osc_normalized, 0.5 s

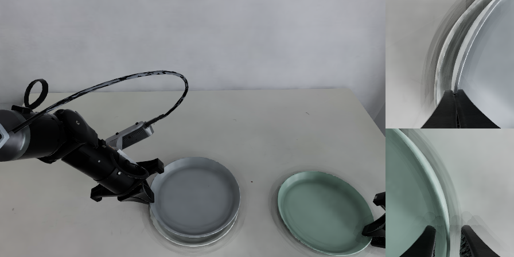R 234 -308 25, 27 37 -89, -57 -68 -46, 20. L 295 106 48, 7 -46 -89, 14 -88 46, 3. Camera 12 10 523, 70 2 -71, 2 -100 -1

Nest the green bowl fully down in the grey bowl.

[-0.003, 0.000, 0.003, -0.008, 0.007, 0.001, 1.00, 0.003, 0.003, -0.027, 0.000, 0.000, 0.000, 1.00]
